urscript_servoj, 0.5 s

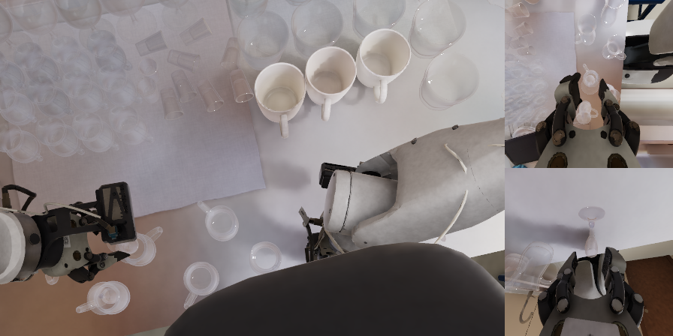R joints 21 -59 -50 -122 110 43 -15, 207 -120 35, -18 8 -98, -36 -93 -1, 48. L joints 35 -12 -30 -124 23 -46 -45, 290 187 174, 0 -54 -84, -100 0 0, 30. Camera 189 18 971, 20 -4 -98, -21 -98 0
servoj([0.3603, -1.0368, -0.8669, -2.1268, 1.9136, 0.7509, -0.2684]) # right
rq_move(154) # right
servoj([0.6155, -0.2093, -0.5178, -2.1626, 0.4010, -0.8003, -0.7801]) # left
rq_move(191) # left

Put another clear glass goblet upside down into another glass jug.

servoj([0.3679, -1.1085, -0.9286, -2.1011, 1.9282, 0.6811, -0.2577]) # right
rq_move(255) # right
servoj([0.7163, -0.2781, -0.4688, -2.0876, 0.6125, -0.7780, -0.6492]) # left
rq_move(255) # left
